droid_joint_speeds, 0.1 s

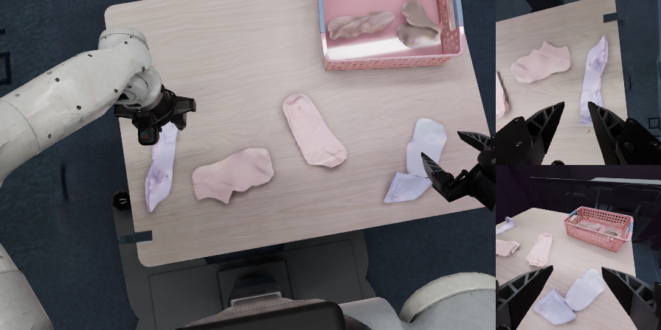R joints -131 -75 133 -104 6 9 57, 246 -401 149, 74 31 -60, 37 -93 -1, 80. L joints 10 -61 28 -76 26 -44 -43, 391 110 108, -17 -9 -98, 13 99 -12, 39. Camera 139 -5 1077, 15 -3 -99, -17 -99 0

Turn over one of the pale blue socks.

[0.00, 0.00, 0.00, 0.00, 0.00, 0.00, 0.00, 0.00, -0.27, -0.10, 0.24, 0.04, -0.13, -0.03, -0.19, 0.50]
